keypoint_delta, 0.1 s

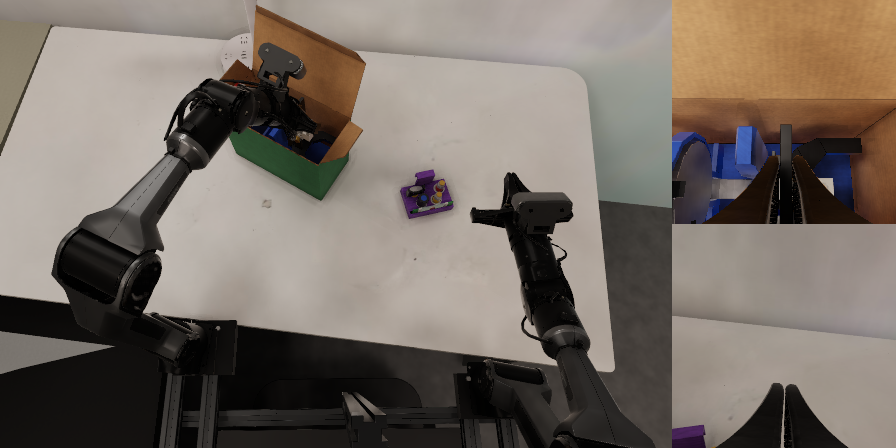R 311 663 322, -1 21 98, 100 0 1, 0. L -78 666 475, 33 78 54, 86 -1 -51, 6. Camera 878, 0 94 34, 100 0 0

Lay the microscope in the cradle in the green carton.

R500500500500500500500500500 L501525500496500503507500497
